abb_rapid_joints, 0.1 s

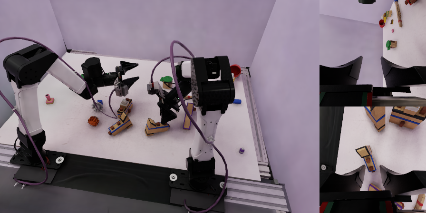R joints 17 99 64 -60 -44 -87, 235 -141 71, -26 66 -71, 96 24 -14, 49. L joints -29 108 45 64 40 80, 397 1 172, 36 -93 0, -15 -5 -99, 61. Camera -346 -219 727, 70 11 -71, 15 -99 0
T_ROB_R: MoveAbsJ [16.5,98.9,64.0,-60.5,-43.8,-86.7], vmax, fine, tool0;
T_ROB_R: g_MoveTo 49.2;
T_ROB_L: MoveAbsJ [-29.1,108.4,45.0,64.2,40.4,79.9], vmax, fine, tool0;
T_ROB_L: g_MoveTo 61.2;

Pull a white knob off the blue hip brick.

T_ROB_R: MoveAbsJ [13.1,96.3,65.3,-55.1,-46.8,-70.8], vmax, fine, tool0;
T_ROB_R: g_MoveTo 49.4;
T_ROB_L: MoveAbsJ [-30.8,107.9,50.7,50.8,36.0,70.4], vmax, fine, tool0;
T_ROB_L: g_MoveTo 61.9;
